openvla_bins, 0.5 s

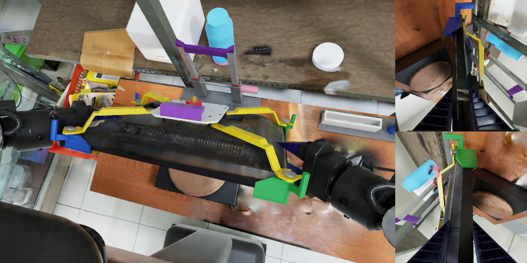R 189 46 611, -42 -36 83, -2 92 39, 38. L -213 -27 706, 77 -14 62, 13 -91 -38, 27. Camera 854, -20 -25 -95

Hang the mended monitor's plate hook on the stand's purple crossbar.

129 112 117 80 119 144 0 130 108 118 79 119 143 0
